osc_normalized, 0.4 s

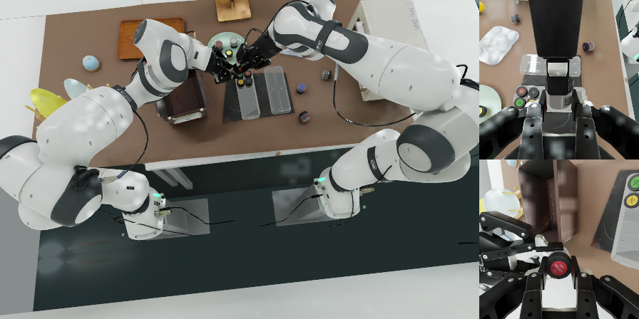R 359 -41 258, -6 70 -71, 5 -71 -71, 33. L 356 -18 243, 6 -68 -73, -100 -8 0, 33. Camera -209 7 1086, 28 -2 -96, -10 -99 -1

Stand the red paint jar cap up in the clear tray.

[0.005, -0.003, -0.002, -0.006, -0.001, -0.001, 1.00, 0.000, 0.000, 0.000, 0.000, 0.000, 0.000, -0.29]
